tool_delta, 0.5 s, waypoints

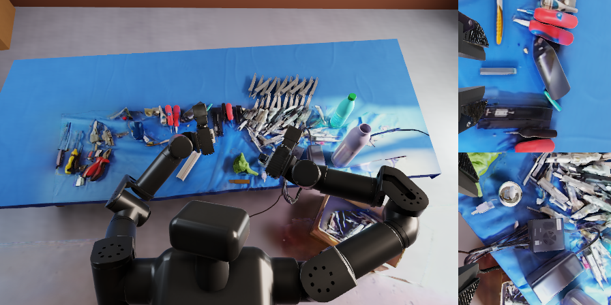R 196 1042 449, 19 93 32, 87 0 -50, 82. L -111 1112 632, -14 82 56, 97 0 24, 35. Camera 1178, 0 90 44, 100 0 0

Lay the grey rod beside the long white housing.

R499499500500500500499 L501506501500500500499
